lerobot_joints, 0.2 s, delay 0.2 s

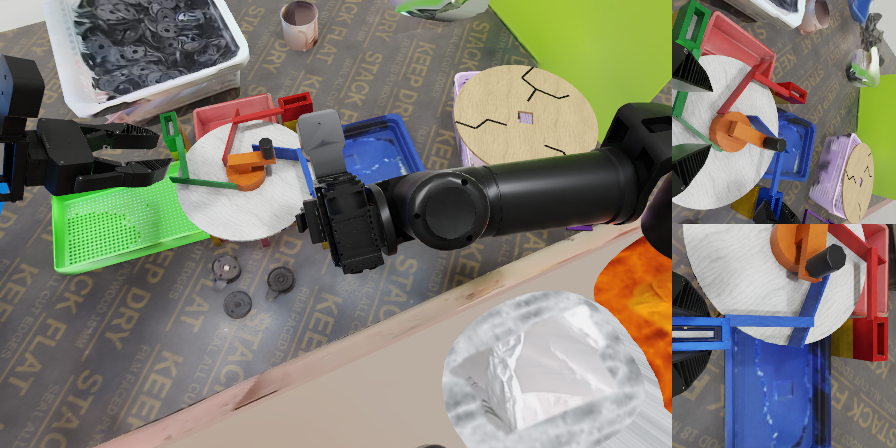R joints -76 -40 87 -117 -131 7 -82, 480 -75 93, 54 -3 -84, -6 -100 0, 26. L joints -87 46 -88 -71 56 16 -56, 603 131 177, 17 -80 -57, -98 -21 0, 44. Camera 169 21 705, 41 -15 -90, -34 -94 0
{"right_j1.pos": -76.4, "right_j2.pos": -39.6, "right_j3.pos": 87.2, "right_j4.pos": -116.9, "right_j5.pos": -131.1, "right_j6.pos": 7.2, "right_j7.pos": -82.2, "right_grip.pos": 27, "left_j1.pos": -87.1, "left_j2.pos": 46.2, "left_j3.pos": -87.6, "left_j4.pos": -71.0, "left_j5.pos": 56.5, "left_j6.pos": 16.1, "left_j7.pos": -56.0, "left_grip.pos": 47}

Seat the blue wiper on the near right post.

{"right_j1.pos": -77.9, "right_j2.pos": -39.5, "right_j3.pos": 90.2, "right_j4.pos": -116.7, "right_j5.pos": -130.7, "right_j6.pos": 5.7, "right_j7.pos": -80.7, "right_grip.pos": 1, "left_j1.pos": -87.1, "left_j2.pos": 46.2, "left_j3.pos": -87.6, "left_j4.pos": -71.0, "left_j5.pos": 56.5, "left_j6.pos": 16.1, "left_j7.pos": -56.0, "left_grip.pos": 48}
